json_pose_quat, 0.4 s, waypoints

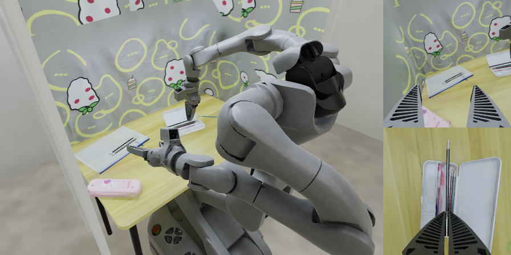R 599 -152 52, 8 0 -100, 99 -12 8, 4. L 370 254 204, 94 -2 -34, -12 -95 -28, 119. Camera -276 568 765, 63 -53 -56, -64 -77 0
{"right": {"position": [0.599, -0.152, 0.052], "rotation": [0.026, 0.746, 0.664, 0.031], "gripper": 0.004}, "left": {"position": [0.370, 0.254, 0.204], "rotation": [0.080, -0.808, 0.129, -0.570], "gripper": 0.119}}

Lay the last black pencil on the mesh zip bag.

{"right": {"position": [0.624, -0.006, 0.052], "rotation": [0.097, 0.666, 0.728, 0.131], "gripper": 0.000}}
